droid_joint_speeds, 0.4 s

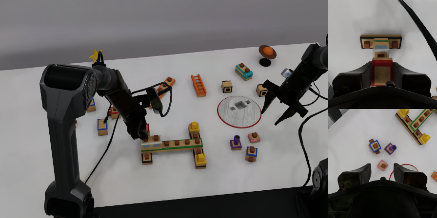R joints -9 100 -54 29 57 20, 279 -250 149, -4 39 -92, 70 66 25, 44. L joints -21 110 -58 -29 39 92, 298 125 104, 1 -35 -94, 100 0 1, 31. Camera -489 151 1047, 68 -7 -73, -11 -99 0

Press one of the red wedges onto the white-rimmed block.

[0.00, 0.00, 0.00, 0.00, 0.00, 0.00, 0.56, 0.00, 0.00, -0.01, 0.00, 0.01, 0.01, 1.00]
